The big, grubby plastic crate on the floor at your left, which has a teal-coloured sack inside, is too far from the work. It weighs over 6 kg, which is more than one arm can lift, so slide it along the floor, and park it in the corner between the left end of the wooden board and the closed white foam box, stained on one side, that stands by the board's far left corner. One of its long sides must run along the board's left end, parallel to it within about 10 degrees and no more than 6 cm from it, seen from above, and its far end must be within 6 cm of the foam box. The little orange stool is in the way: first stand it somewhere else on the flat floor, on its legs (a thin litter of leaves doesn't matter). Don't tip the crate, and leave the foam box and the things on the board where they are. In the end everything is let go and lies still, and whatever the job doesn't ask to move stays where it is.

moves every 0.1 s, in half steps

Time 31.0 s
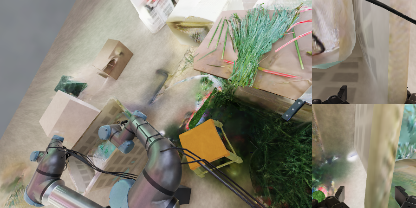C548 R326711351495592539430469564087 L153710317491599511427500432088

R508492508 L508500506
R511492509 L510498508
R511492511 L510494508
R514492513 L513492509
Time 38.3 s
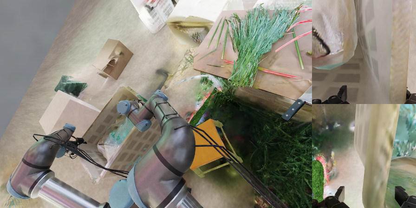C548 R355710378492592538427469560087 L185707335490599509430500429088

R529494529 L524494520
R529492529 L524494520
R529492529 L524494520500498500500
R529492529 L524494520
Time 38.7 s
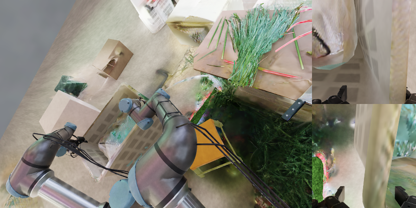C548 R358710381492592538426469559087 L187707337490599509430500428088

R529492529 L524494520
R529494529 L524494520
R526494528 L524494518
R526494526 L521494517
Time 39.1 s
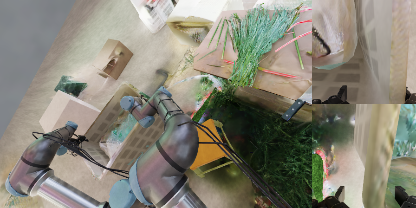C548 R360710383492592539426469559087 L190706339490599509431500428088

R520494519 L516494512
R515494517 L511496509
R511494511 L506496509
R509494510 L504496507
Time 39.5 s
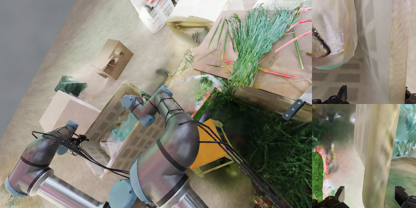C548 R362710384492592539426469559087 L192706340490599509431500428088

R508494508 L502496506
R508494508 L502496506
R508494508 L502496506
R508494508 L502496506
R508494508 L502496506
R508494508 L502496506
R506494509 L502496506
R506494509 L502496506
R508494508 L502496506
R508494508 L502496506
R509494510 L504496505
R511494511 L504496507
R512494513 L506496509
R514494515 L509496510
R517494516 L511496511
R517494518 L513496511502498501500
R520494519500500500500 L514496513
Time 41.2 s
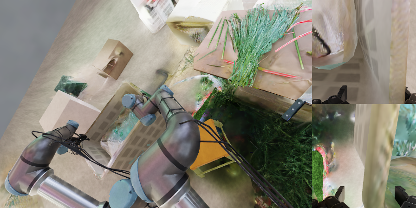C548 R363710385492592539426469559087 L193706341490599509431500428088

R520494521 L516496512
R521494523 L518496514
R523494525 L519496516
R524494527 L521496517
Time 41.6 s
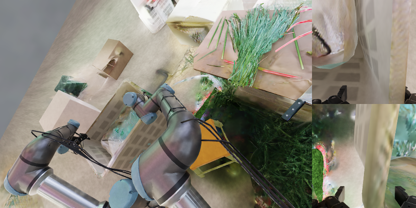C548 R365710387492592538426469559087 L195706342490599510431500427088

R526494528502500499500 L521494517
R529496529 L524494518
R529496531 L526494520
R532498533502498499500 L526496520
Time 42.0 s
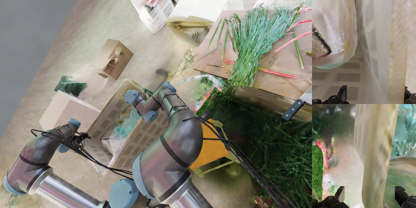C548 R367709390491592538426468559087 L197706344490599510431500427088

R532498533 L527496522500498500500
R532498533 L529496521
R532498533 L529496521
R534498532 L529496521
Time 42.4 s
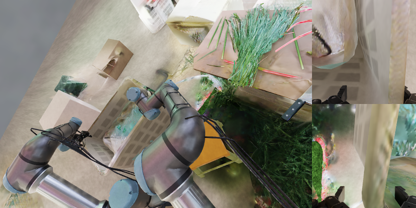C548 R370709393491592539425468558087 L200705346490599509432500427088

R534498532 L529496521
R534498534 L529496521
R534498534 L529496521
R534500534499500498500 L529496521
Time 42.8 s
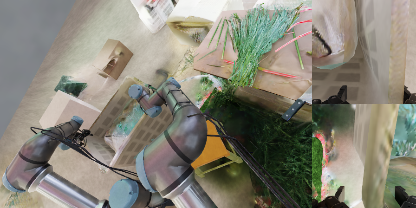C548 R373709396491592539425468558087 L204705348490599509432500427088

R534500534 L529496521500498500500
R534500534 L529496521
R534500534 L529496521
R534500534 L529496521
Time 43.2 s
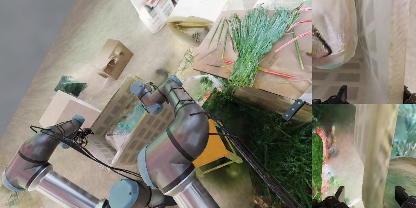C548 R376709398491592538425469558087 L207705350489599509433500426088

R500500500 L500500500
R500500500 L500500500
R495498497 L487502491
R495498497 L477502485
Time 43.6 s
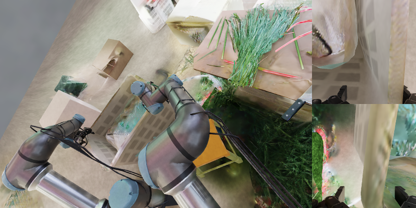C548 R376709399492592538425469558087 L207705350490599509433500426088

R497498497 L479502485
L484502488
L490502492
L495502495
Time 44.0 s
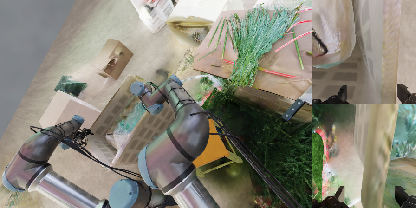C548 R376710399492592538425469558087 L206705349490599509433500426088

L495502497
hold
hold
hold
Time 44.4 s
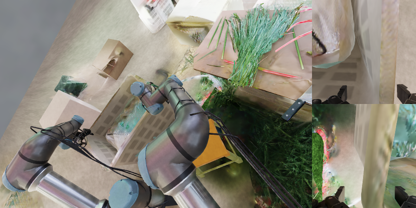C548 R376710398492592538425469558087 L205705349490599509433500426088

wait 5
R501502502
R503500503500502500500 L502498501500502500500
R504500505 L504498501
R506500507 L505498503
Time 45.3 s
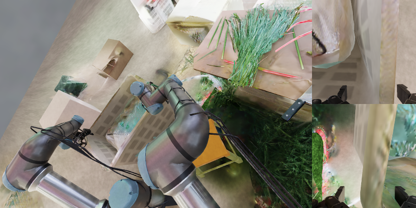C548 R376709399492592539425469558087 L205705349490599509433500426088

R508500508 L505498503
R511502509 L505496505
R512504513 L508496506
R514504515 L508496506
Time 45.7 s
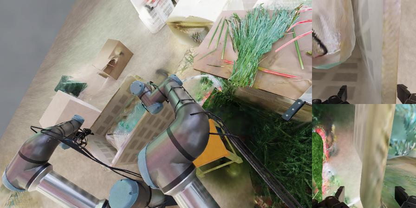C548 R376709399492592539425469558087 L206705349490599509432500427088

R517502518 L510496508
R522504521 L511496509
R525504524 L513496511
R528504526 L515496510
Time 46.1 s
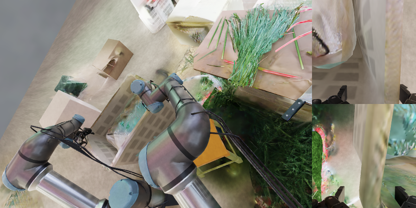C548 R377708401491592539425468558087 L207705350490599509432500427088

R530506527 L516496512
R532506526 L518496514
R500500500500500500500 L500500500
L500500500
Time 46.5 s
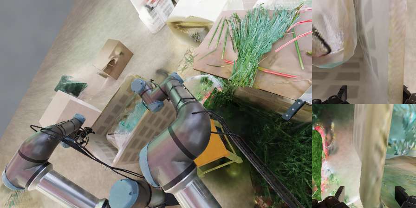C548 R378708401491592538425468558087 L209705351490599509432500427088

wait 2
R500502500 L500500500
R502502501 L501498502502498499500
R505504505 L503498503
R508504506 L505498503
R511504509 L508496506
R514506513 L510496508
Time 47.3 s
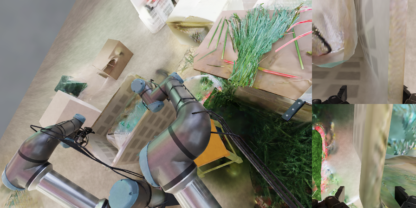C548 R378708402491592539425468558087 L209705351490599510433500426088

R517506516 L513496509
R519506518 L516496512
R522506519 L516496514
R522506521 L519496516
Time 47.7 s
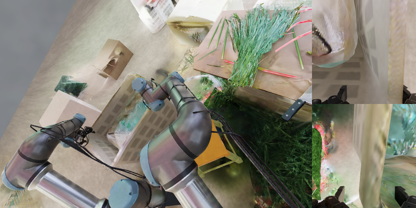C548 R379708403491592539425468557087 L210705352490599509433500426088

R525506522 L519496518
R525506524 L522496519
R527506524 L522496521
R527506524 L524496520
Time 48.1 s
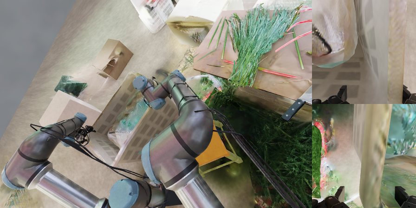C548 R381708405491592539425468557087 L212705354490599509433500426088

R527506524 L524494520
R527506524 L524494520500498500500
R528506526 L524494520
R528506526 L524494520
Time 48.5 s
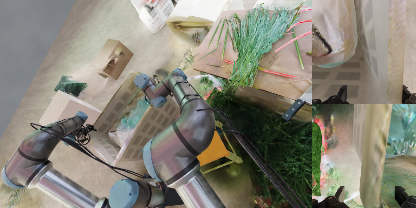C548 R383708407491592539425468557087 L215704356490599509433500426088

R528506526499500498500 L523496523
R530506525 L525496522
R530506525 L525496522
R529508523 L525496522
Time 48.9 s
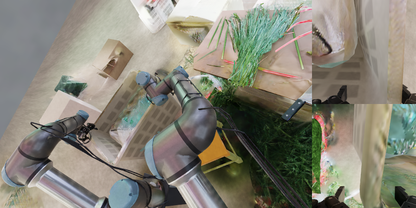C548 R385708410491592539424468557087 L217704358490599509434500425088

R529508523 L524496520
R527508524 L524496520
R527508524 L524496520
R528506526499498498500 L524496520
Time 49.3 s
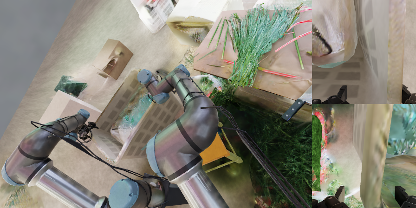C548 R387708412491592539424468557087 L219704360490599509434500425088

R528506526 L525496522
R530506525 L523494523
R530506525 L525496522
R530506525 L524496520
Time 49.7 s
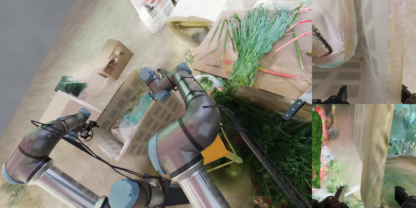C548 R390708415491592539423469556087 L222704362490599509434500425088

R530506525 L524496520500498500500
R530506525 L524496520
R530506525 L524496520
R530506525 L524496520
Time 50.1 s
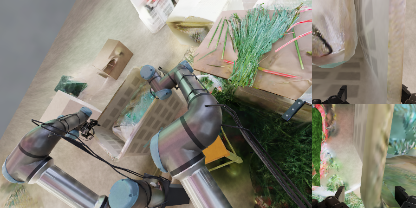C548 R392708417491592539423469556087 L224703364489599509434500425088

R530508525 L524496520
R530508525 L522496521
R530508525 L522496521
R530508525 L522496521
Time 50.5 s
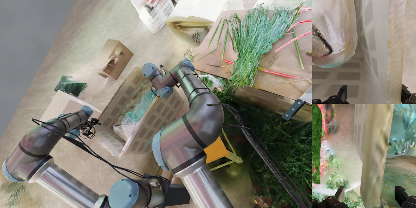C548 R394708420491592539423469556087 L227703366489599509434500425088

R530508525 L524496520
R530506525 L524496520
R530506525500500500500 L524496520
R530506525 L524496520
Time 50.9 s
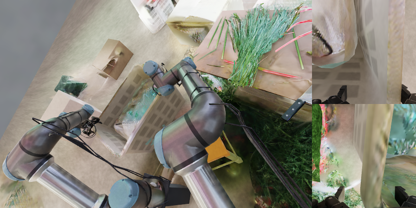C548 R396708422491592539423468556087 L229703368489599509434500425088

R530506525 L524496520
R530506525 L524496520502498499500
R529508523 L522496519
R527508522 L519496518
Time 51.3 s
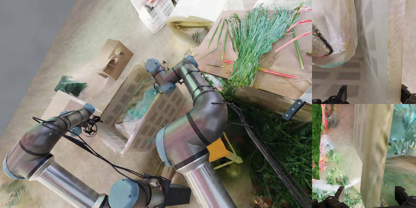C548 R399708425490592539423468555087 L232703370489599509435500424088

R523508516 L514496513
R518508512 L511498509
R515508508 L508498506
R514508506 L505498505
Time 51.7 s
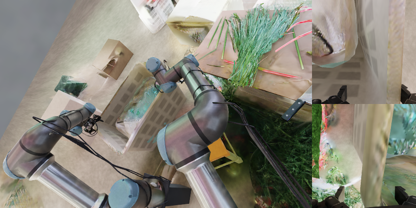C548 R400708426490592539423468555087 L233703371490599509435500424088

R514508505 L504498505
R512508505 L504498505
R512508505 L503498503
R512508505 L503498503
R512508505 L503498503
R511508503 L503498503
R511508503 L503498503
R511508503 L503498503
R511508503 L503498503
R511508503 L503498503
R511508503 L503498503
R502492493 L495498495
R493476483 L488498485
R487446476 L483506482
R482416472 L478512481
R473394470498502501500 L479524485
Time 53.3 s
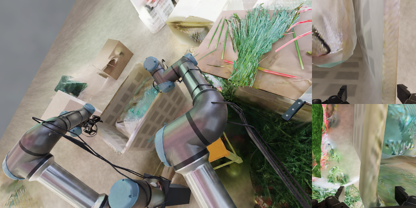C548 R399702424491592539423468556087 L231703369490599510435500424088

R471382469497504503500 L483534492
R445396449488522509500 L486540495
R420414428480540518500 L487542499
R384438401471562529500 L492532500
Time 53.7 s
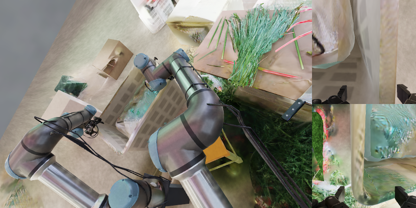C548 R393690418490593536429468563087 L230707368490599509435500424088

R357458379464578535500 L494522500
R338472364459590540500 L496514499
R328480356456598543500 L496508499
R321484352454602544500 L496504499
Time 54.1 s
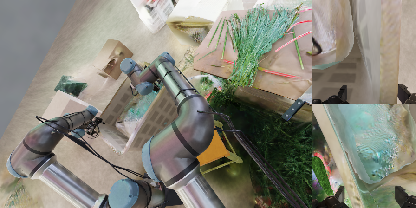C548 R375686403486596525461471588087 L229710368490599509435500424088

R318488349452602544500
R317492347452604544500
R317494347452604544500
R317494347452604544500
